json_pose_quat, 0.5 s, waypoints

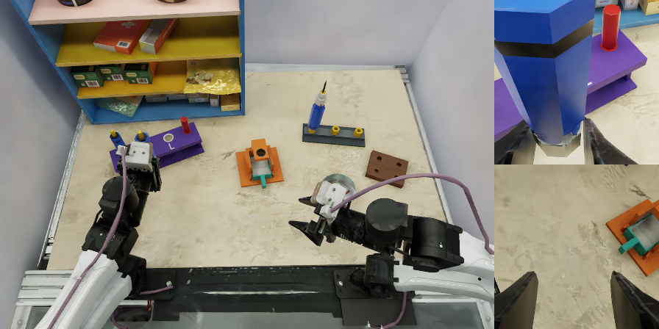R 103 -89 261, 47 84 -28, 88 -43 18, 47. L 272 262 189, 99 -7 -15, -8 -100 -6, 29. Camera -165 22 949, 49 0 -87, -1 -100 0
{"right": {"position": [0.103, -0.089, 0.261], "rotation": [0.254, -0.651, -0.468, -0.541], "gripper": 0.047}, "left": {"position": [0.272, 0.262, 0.189], "rotation": [0.001, 0.756, -0.050, 0.653], "gripper": 0.029}}

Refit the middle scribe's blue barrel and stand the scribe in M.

{"left": {"position": [0.302, 0.291, 0.179], "rotation": [-0.051, 0.759, 0.052, 0.648], "gripper": 0.000}}
